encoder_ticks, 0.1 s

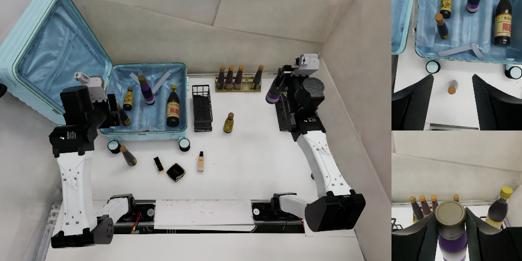R joints 3 69 66 8 5 0, 421 -297 392, 100 -3 8, -3 -100 0, 34. L joints 4 62 90 -62 1 0, 268 327 345, 82 6 -57, 7 -100 0, 55. Camera -151 26 953, 50 0 -87, -1 -100 -1
2084,2836,2801,2139,2103,2044,34,2099,2757,3070,1339,2059,2053,55

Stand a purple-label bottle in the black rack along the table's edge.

1950,2973,2803,2248,2042,2051,0,2099,2757,3070,1339,2059,2053,55
